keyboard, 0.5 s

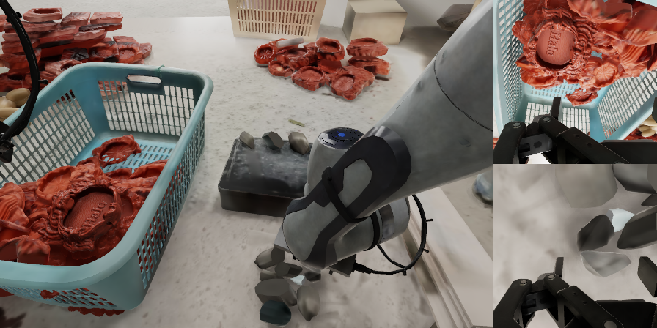R 145 648 410, 2 100 0, -89 1 45, 75. L -348 282 330, -3 88 47, -100 0 -7, 88. Camera 672, 0 66 75, 100 0 0

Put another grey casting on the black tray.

R> f1 s1
